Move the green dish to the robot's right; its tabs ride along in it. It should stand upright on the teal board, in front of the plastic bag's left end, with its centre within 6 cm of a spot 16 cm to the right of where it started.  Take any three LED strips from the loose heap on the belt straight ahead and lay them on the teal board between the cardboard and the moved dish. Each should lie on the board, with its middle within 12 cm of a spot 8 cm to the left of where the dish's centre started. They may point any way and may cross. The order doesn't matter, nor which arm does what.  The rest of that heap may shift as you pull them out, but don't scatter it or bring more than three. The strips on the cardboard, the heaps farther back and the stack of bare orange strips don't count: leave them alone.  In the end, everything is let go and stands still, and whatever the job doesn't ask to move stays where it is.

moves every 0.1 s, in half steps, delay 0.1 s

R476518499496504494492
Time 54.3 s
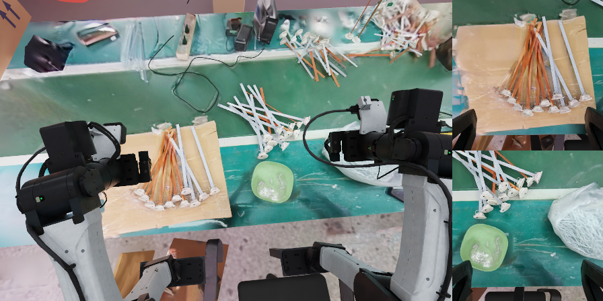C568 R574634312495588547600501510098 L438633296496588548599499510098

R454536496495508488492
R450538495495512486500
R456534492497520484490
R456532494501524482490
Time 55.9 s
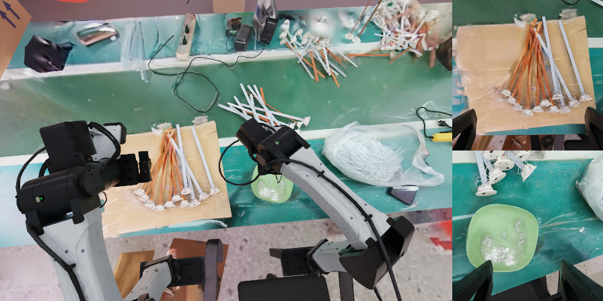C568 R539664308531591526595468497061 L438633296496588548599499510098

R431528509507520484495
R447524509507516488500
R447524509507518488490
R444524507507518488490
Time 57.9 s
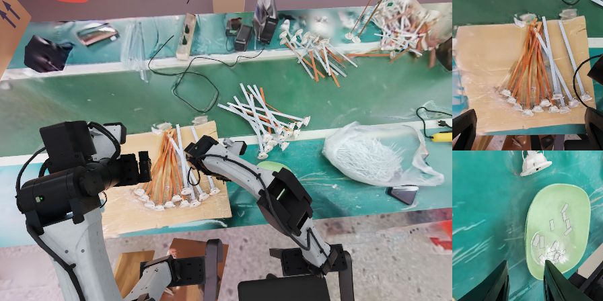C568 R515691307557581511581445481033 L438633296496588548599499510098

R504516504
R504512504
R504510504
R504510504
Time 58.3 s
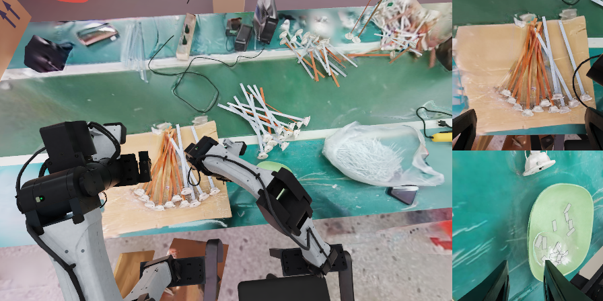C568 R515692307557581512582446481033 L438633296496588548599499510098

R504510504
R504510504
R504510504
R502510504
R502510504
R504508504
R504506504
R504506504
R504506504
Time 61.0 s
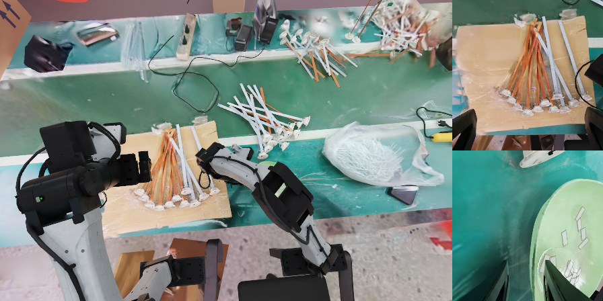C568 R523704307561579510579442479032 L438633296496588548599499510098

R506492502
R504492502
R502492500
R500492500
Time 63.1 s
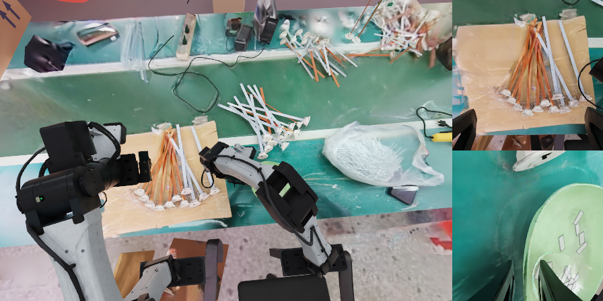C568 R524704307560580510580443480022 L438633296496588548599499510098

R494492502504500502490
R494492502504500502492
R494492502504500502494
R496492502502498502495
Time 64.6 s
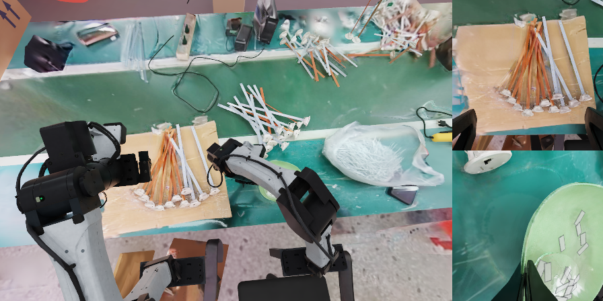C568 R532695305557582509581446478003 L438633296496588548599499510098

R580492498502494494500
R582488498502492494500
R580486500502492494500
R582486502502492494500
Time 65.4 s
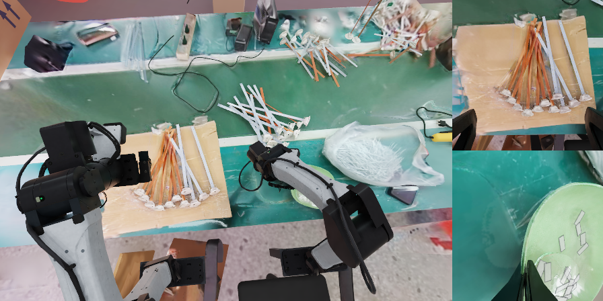C568 R558695302556583508582447477003 L438633296496588548599499510098

R542514500498490492500
R536512502498492492500
R524502503500494492500
R514502505502494492500
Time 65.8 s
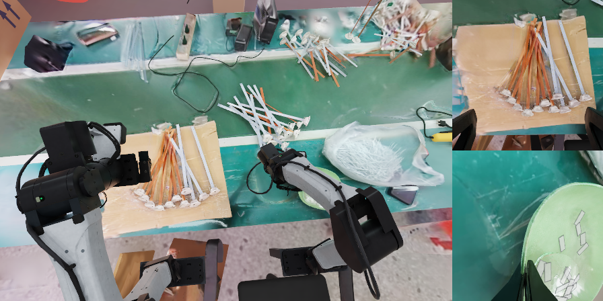C568 R565699301555583508582447479003 L438633296496588548599499510098

R508504506502496492500
R508508506502498492500
R508510506502498492500
R510514505500498492500
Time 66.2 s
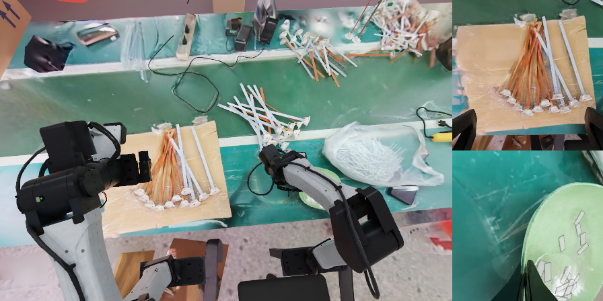C568 R565701301555583510583448479003 L438633296496588548599499510098

R510516503498498492500
R510512503499498490500
R510510501497498490500
R508506500499498490500
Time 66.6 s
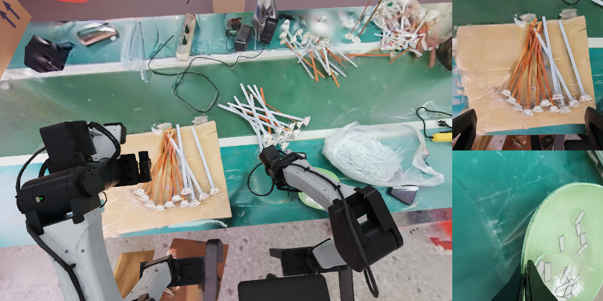C568 R565702302555583511583448479003 L438633296496588548599499510098

R508504502498498492500
R508504502498498492500
R508502502498498492500
R508502502498498492500
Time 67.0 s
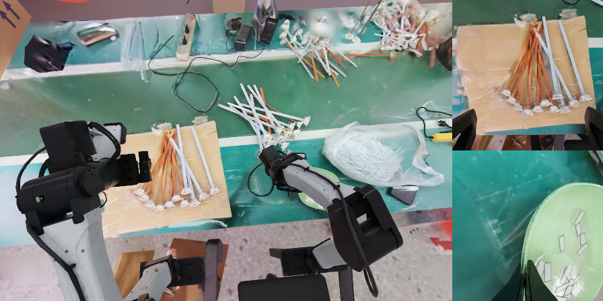C568 R565703301555583511583448479003 L438633296496588548599499510098

R508502502498498492500
R508502502498498492500
R508502502498498492500
R508502502498498492500
R506502502498500492500
R504500502498500494500
hold
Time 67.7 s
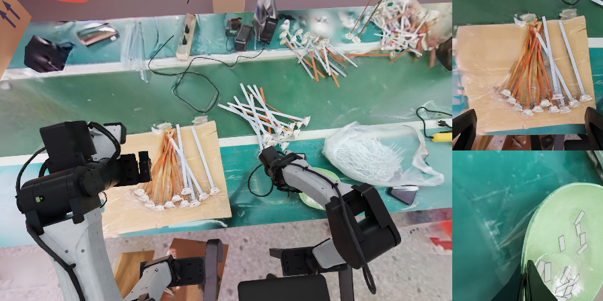C568 R566703301557582510582446480003 L438633296496588548599499510098

R500496506
R498498506
R498498504
R498498504
R498496504
R498496504
R498496504
R498496506
R498496506
R498498506
R498496506
R498496504
R498496504502500500523
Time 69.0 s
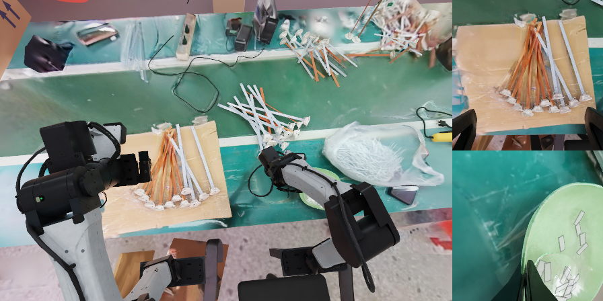C568 R566703301558581510581445481003 L438633296496588548599499510098

R498496506502500500523
R498498504502500500514
R498498502
hold
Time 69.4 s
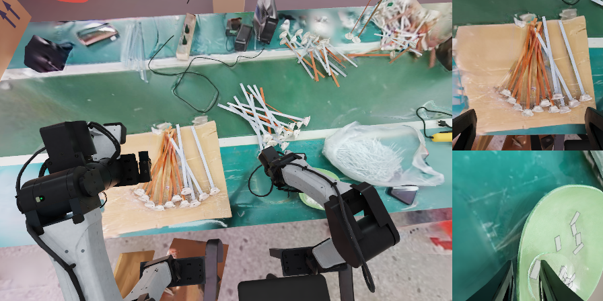C568 R567703302558581511581444480025 L438633296496588548599499510098

R496498502
R480476497
R464454494
R453420518507494510500
R442394545519488523500
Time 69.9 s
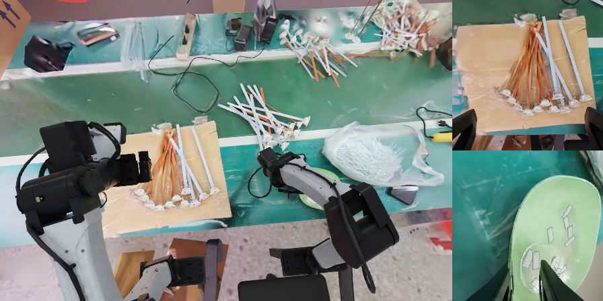C568 R566700300561579508579441484025 L438633296496588548599499510098

R443406567521484529500
R442432577516478531500
R446460573509476526500
R448476573505476526500
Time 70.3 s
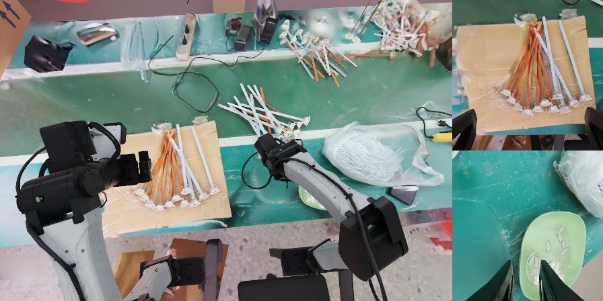C568 R559688310551584521586451485025 L438633296496588548599499510098

R446484579505476524500
R446492583503476524500
R457496556501480518500
R457494558501480518500
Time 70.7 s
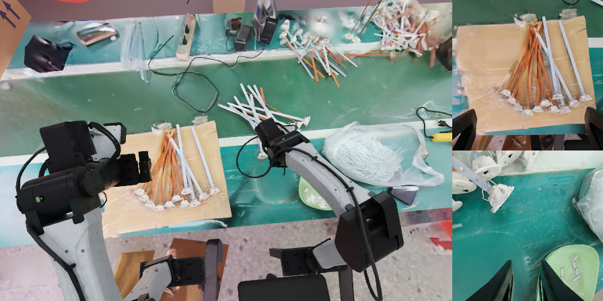C568 R553686322540587529591460492025 L438633296496588548599499510098

R451492568503480520500
R444492585507478524500
R455494560503482520500
R455494558503480520500
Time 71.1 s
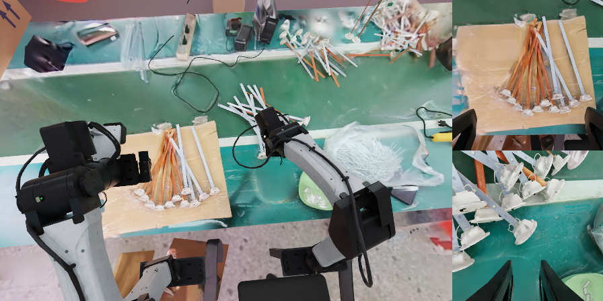C568 R548686332531588535594467499025 L438633296496588548599499510098

R448492569505478522500
R442490585507476524500
R453492560503482520500
R453492560503480520500
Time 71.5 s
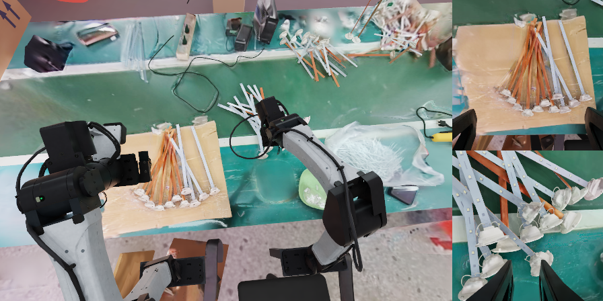C568 R543686342522589539596474506025 L438633296496588548599499510098

R446488569505478524500
R440488587509476526500
R451490562505480522500
R449492559505480522500
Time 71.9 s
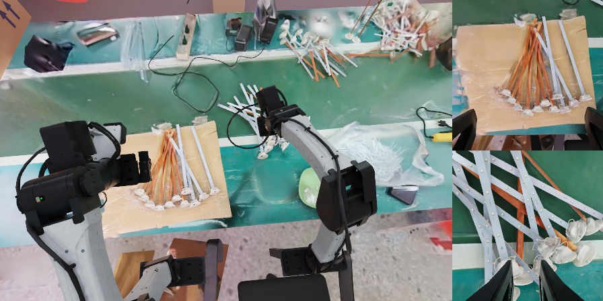C568 R539686352513589543597480512025 L438633296496588548599499510098

R446488569507478524500
R440486585509476526500
R451490560505480520500
R449496555505478520500
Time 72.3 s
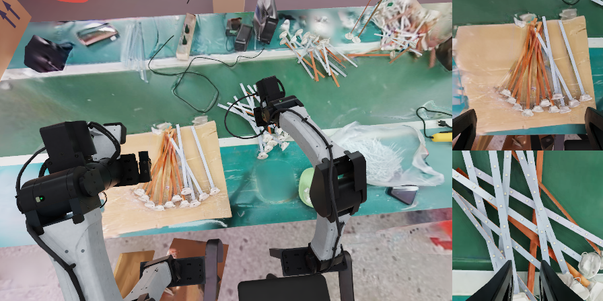C568 R534687363502589546597487520025 L438633296496588548599499510098

R447500557507478522500
R449500563507478522500
R453504554505480520500
R460498538503484518500
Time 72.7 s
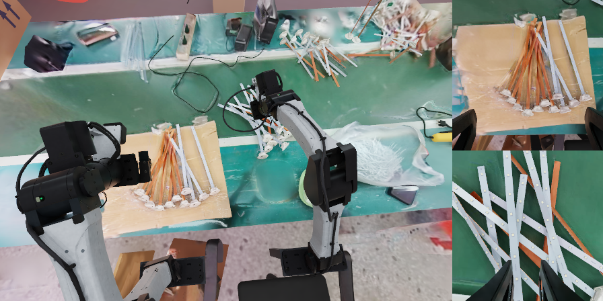C568 R530689372493587548596492527025 L438633296496588548599499510098

R465502524503488516500
R469504518503490514500
R473510515503492512500
R477516511499492510500
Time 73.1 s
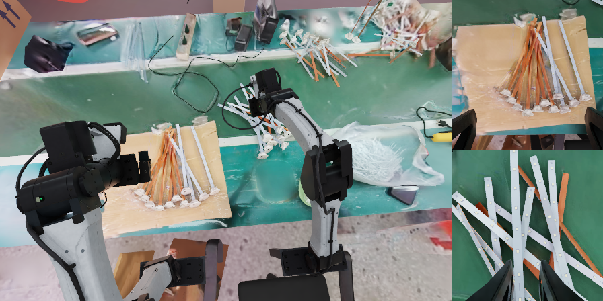C568 R527690375489586550595495530025 L438633296496588548599499510098

R480522505497492510500
R482526503498492508500
R482526503498494508500
R482528497496494508500
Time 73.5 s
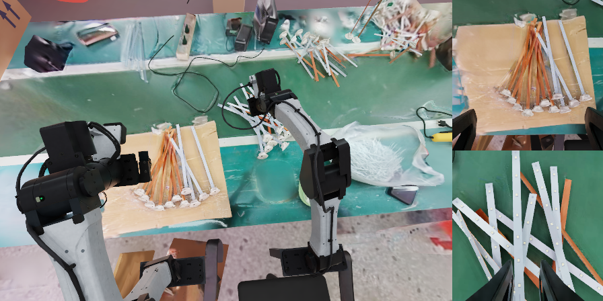C568 R526691378487585552595496531025 L438633296496588548599499510098

R484526495494494508500
R484522493494494508500
R484518495494494508500
R484516495494494508500
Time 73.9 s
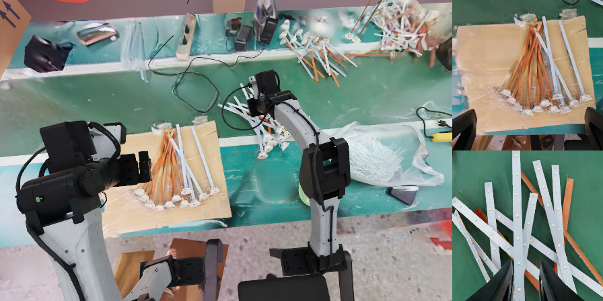C568 R526693378487585552595496531025 L438633296496588548599499510098

R484516495494494508500
R484514495496494508500
R484510495496494508500
R484510495496494508500
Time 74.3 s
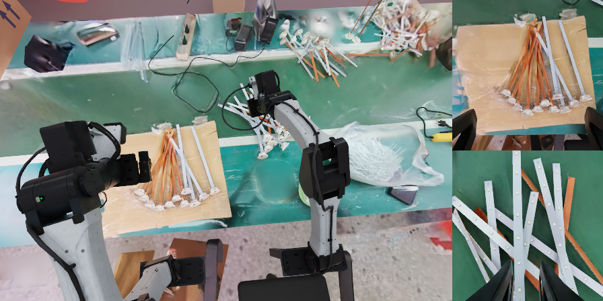C568 R526693378486585551595496532025 L438633296496588548599499510098

R484510495496496508500
R484510495496496508500
R486510495496496508500
R484510495496496508500
R484510495496496508500
R484510495496496508500
R486510495496496508500
R486510495496496508500
R486510497496496506500
R488510497496496506500
R488510497496496506500
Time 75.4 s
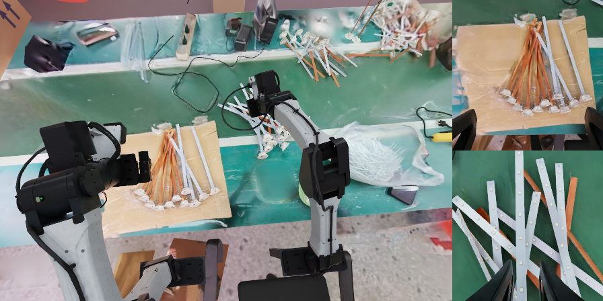C568 R526694378485585551595497532025 L438633296496588548599499510098

R488508497498496506500
R490506497498496506500
R490506497498498504500
R490506497
R490506497
R490506497498498504500
R492518494498498504500
R493526490498498504500
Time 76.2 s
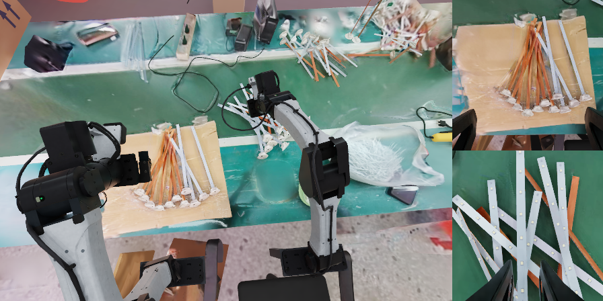C568 R525694378485585551595497533025 L438633296496588548599499510098

R497532486496498504500
R497518488
R494510494
R492508498
